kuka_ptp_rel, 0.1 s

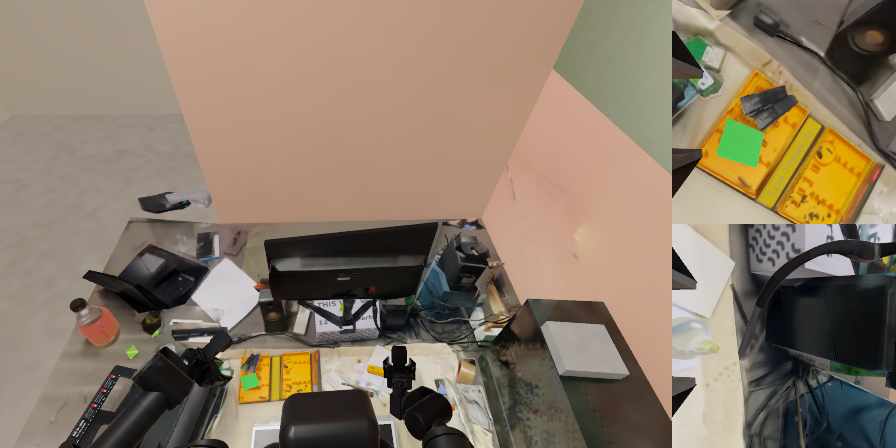R joints 17 -31 15 -123 -43 36 -48, 384 -257 65, 75 -21 -63, -15 -98 15, 65. L joints 13 66 2 -131 22 65 -42, 344 322 137, 23 -30 -92, -79 -61 0, 54. Camera -58 -2 1253, 68 -4 -73, -4 -100 2

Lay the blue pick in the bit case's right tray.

R: PTP_REL {A1 2.67, A2 -0.49, A3 -1.22, A4 -2.83, A5 -0.71, A6 -0.07, A7 -1.32}
R: GRIP(65.8)
L: GRIP(54.2)
